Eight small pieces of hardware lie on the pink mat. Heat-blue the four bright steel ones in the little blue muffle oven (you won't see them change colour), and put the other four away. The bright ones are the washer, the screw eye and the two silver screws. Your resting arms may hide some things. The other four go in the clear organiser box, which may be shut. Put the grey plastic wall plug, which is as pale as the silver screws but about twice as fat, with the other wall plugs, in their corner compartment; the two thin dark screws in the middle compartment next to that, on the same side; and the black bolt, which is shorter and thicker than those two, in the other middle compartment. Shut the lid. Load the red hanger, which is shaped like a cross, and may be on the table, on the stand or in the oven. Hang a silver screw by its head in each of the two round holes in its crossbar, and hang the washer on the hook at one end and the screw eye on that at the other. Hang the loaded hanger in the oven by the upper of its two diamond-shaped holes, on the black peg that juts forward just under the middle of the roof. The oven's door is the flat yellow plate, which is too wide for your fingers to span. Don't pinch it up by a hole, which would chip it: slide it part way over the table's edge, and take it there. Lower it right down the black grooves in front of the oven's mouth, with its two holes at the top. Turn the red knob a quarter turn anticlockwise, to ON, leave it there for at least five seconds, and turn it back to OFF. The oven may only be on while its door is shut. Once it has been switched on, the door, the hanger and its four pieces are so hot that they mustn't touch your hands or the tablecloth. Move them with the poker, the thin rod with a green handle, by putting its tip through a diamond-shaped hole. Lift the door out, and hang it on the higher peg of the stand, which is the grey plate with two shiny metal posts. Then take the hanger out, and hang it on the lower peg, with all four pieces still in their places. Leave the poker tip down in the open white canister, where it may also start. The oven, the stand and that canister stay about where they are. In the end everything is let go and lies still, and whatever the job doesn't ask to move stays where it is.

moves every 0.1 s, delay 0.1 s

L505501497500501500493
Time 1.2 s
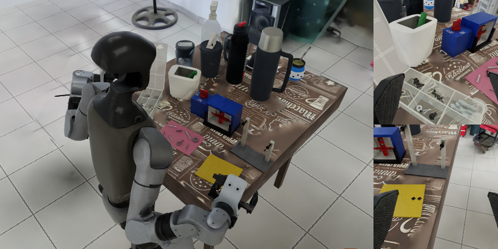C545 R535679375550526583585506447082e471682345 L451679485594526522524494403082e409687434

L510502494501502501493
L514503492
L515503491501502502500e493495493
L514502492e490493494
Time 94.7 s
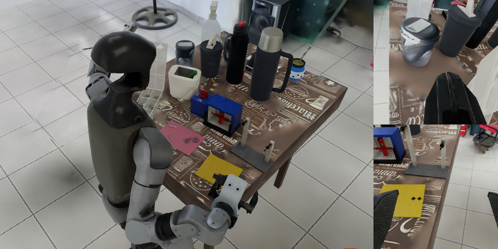C545 R535679375550526583585506447082e471682345 L464675538586534537547473416000e425661476

L507503499500501502500
L505501494500502502500
L503497489501504502500
L501491487501504500500
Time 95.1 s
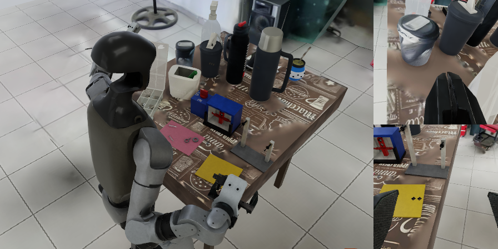C545 R535679375550526583585506447082e471682345 L467676538586537537547475415000e426662476

L499489487501504500500
L499488487501504499500
L498488486502504499500
L498488487502504499500
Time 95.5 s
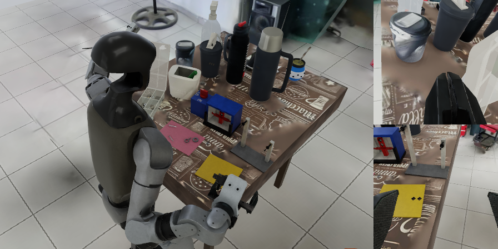C545 R535679375550526583585506447082e471682345 L466675534586538533544475414000e422663474

L498488486502504499500
L498489485501504500500
L498490486502504500500
L498491486502504500500
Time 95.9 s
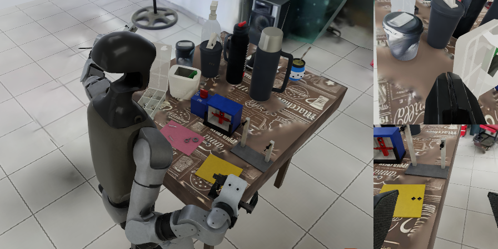C545 R535679375550526583585506447082e471682345 L464673529587538530541477412000e419664472

L498491484502505499500
L497492483501505499500
L498493486501504499500
L497494486501504500500
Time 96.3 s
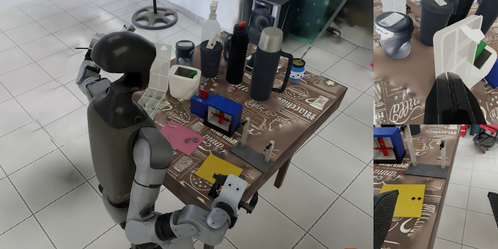C545 R535679375550526583585506447082e471682345 L463671525588538527537478410000e416665471

L497496485501504500500
L496496484501504500500
L497496484501504499500
L497496483501504500500
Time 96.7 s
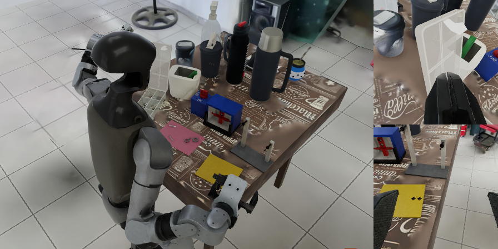C545 R535679375550526583585506447082e471682345 L462670519589539523532480407000e413666468

L496497483501504500500
L496498483502505500500
L496498484502505500500
L496499484502505500500
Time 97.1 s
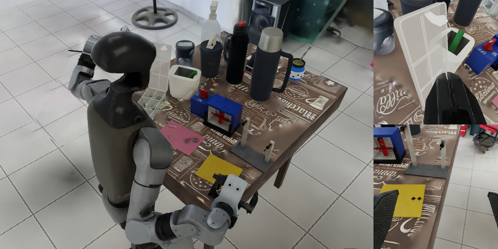C545 R535679375550526583585506447082e471682345 L461670513590540518527481406000e410667466

L496499483502504500500
L496501483502504500500
L496501484502504500500
L496502484501505500500e489499489
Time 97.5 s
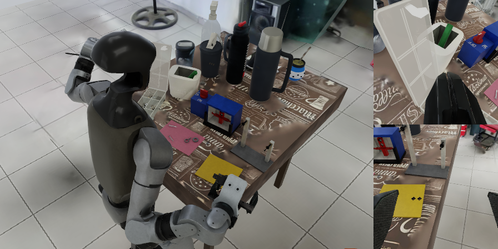C545 R535679375550526583585506447082e471682345 L459670507590540514522483404000e407669463

L496503484501505500500e488498489
L496502485502505500500
L497500486503504499500
L495504486502504500500
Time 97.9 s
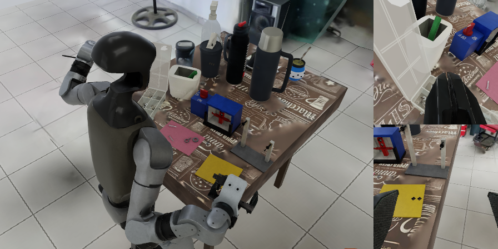C545 R535679375550526583585506447082e471682345 L458672502591541509516484403000e404669459

L495505485502504500500
L495506485502504500500
L495506486502504500500
L495507487502504501500e490497487
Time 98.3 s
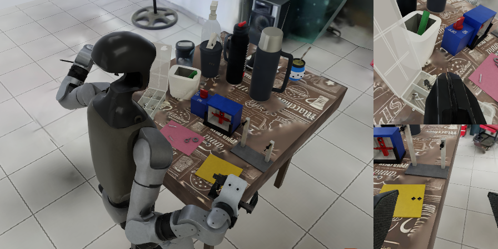C545 R535679375550526583585506447082e471682345 L457674496591541504511486402000e402670455

L495509488502504501500e489495487
L496508487502504500500
L497507488502504499500
L496510488502504500500
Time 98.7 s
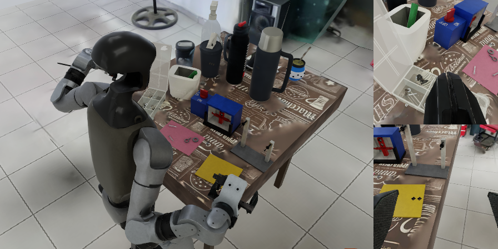C545 R535679375550526583585506447082e471682345 L456677492591542500506488401000e399670451

L495512488502504501500
L495513489502504502500e493497488
L495513489502504502500e492495489
L496512489501504501500
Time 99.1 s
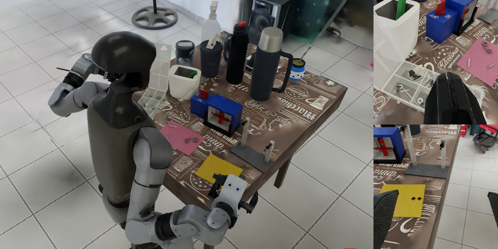C545 R535679375550526583585506447082e471682345 L455681487590543495500490400000e398671448

L497512491501504500500
L496514491501504500500
L494515491502503501500
L494516492502503502500e495495492
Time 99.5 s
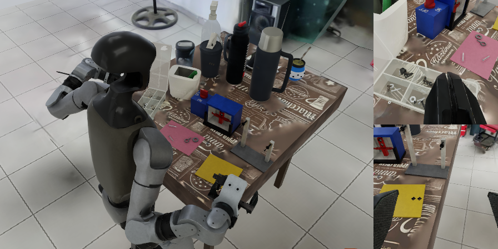C545 R535679375550526583585506447082e471682345 L455684484590542491494492401000e397671446

L495516492501504502500e494493494
L496516493501504501500
L497514493501503500500
L495516494502503501500
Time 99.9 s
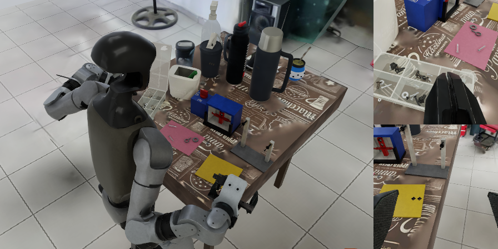C545 R535679375550526583585506447082e471682345 L454690481589544486488494401000e396670444

L495517495501503501500
L495517496501503501500e498496500
L495515496501503501500e497493501
L496512496
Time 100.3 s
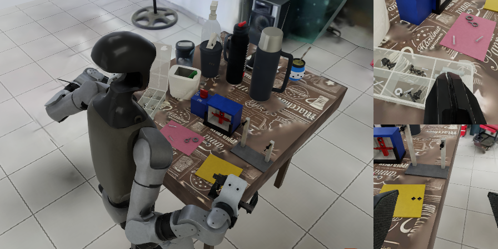C545 R535679375550526583585506447082e471682345 L453695478587545482482496402000e396671443

L497510498500501500500
L497510498501502501500
L496511499
L496510498501502501500e498495503
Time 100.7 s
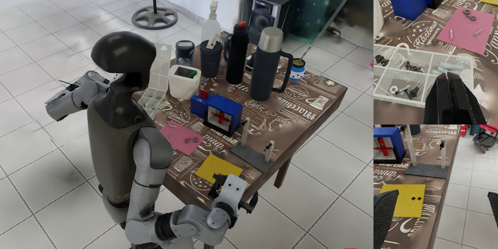C545 R535679375550526583585506447082e471682345 L453699478587545480479497402000e396671444

L496510498e498494503
L496508499
L497506499500500499500
L497504500
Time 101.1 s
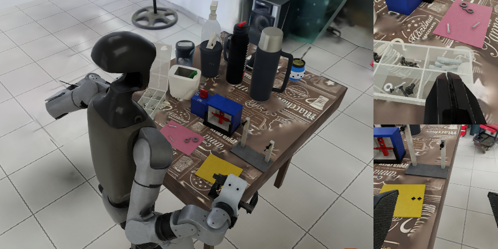C545 R535679375550526583585506447082e471682345 L452702477586546478476498403000e396670445

L497505500
L496507499500500501500e498495503
L496507499e498494504
L497506500499500501500
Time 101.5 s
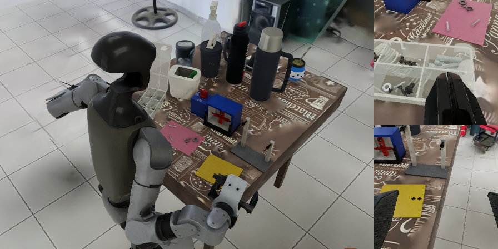C545 R535679375550526583585506447082e471682345 L452703477585547477474499403000e397670446

L498505500
L497505500500500500500
L497506500
L496507500500500500500
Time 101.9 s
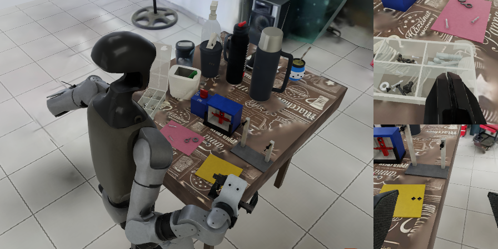C545 R535679375550526583585506447082e471682345 L453705477585546476473499404000e397670447

L496507500e500497503
L496505500e499495503
L497502500
L497501500
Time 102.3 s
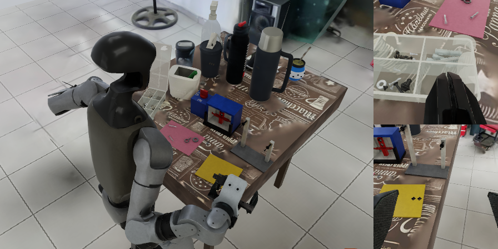C545 R535679375550526583585506447082e471682345 L452707476585547474472499404000e397669448

L497501501
L497501501
L497501501
L497500501
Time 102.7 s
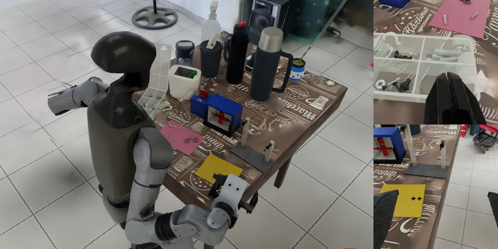C545 R535679375550526583585506447082e471682345 L452707476585547474472498404000e397669448

L497500501
L497500501
L497500501
L497500501
L497500501
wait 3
